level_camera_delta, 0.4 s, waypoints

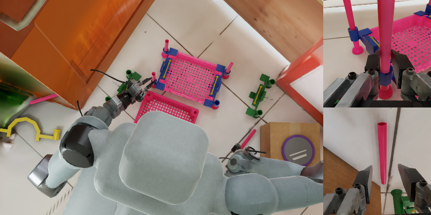R 346 1718 95, 21 94 27, -78 0 62, 37. L -37 1681 388, 72 33 61, 64 3 -77, 15. Camera 1792, 0 99 16, 100 0 0

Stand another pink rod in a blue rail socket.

R500500500500500500501 L501510499500500500485
